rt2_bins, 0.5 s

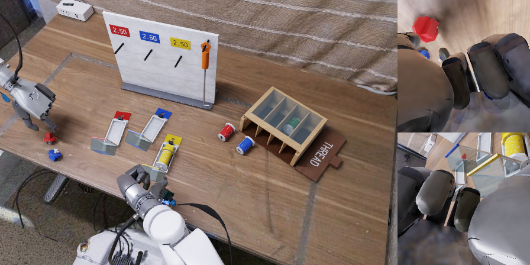R 408 -69 87, 85 2 -53, 3 -100 0, 71, tips -21 -126 239, -21 -205 239, 4 -138 136, 28 -137 128, 37 -151 114. L 446 326 67, -5 13 -99, 32 -94 -14, 32, tips -55 148 221, -53 186 222, -24 140 125, -1 144 121, 16 150 113. Camera 84 -330 901, 52 18 -84, 33 -94 0

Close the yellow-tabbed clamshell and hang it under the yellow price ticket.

0 133 128 121 128 128 128 167 131 119 127 132 137 127 128 128 128 128 128 128 128 128 128 128 128 128 128 128 128 174 128 128 128 128 128 128 128 128 128 128 128 128 128 128 128
